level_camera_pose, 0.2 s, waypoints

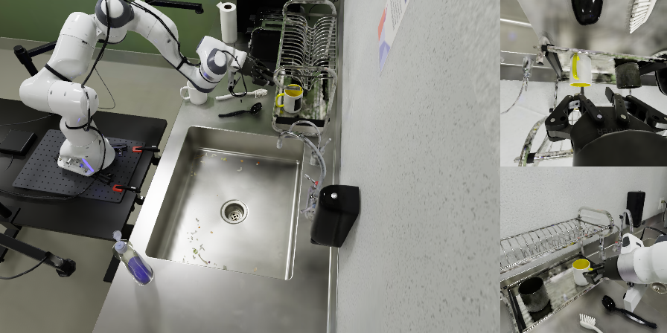R 95 1015 1170, 85 52 -1, 1 0 100, 55. Camera 1194, 0 82 57, 100 0 0
R524754543585552499501500600055

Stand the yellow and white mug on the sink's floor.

R528755543589545499501501600054
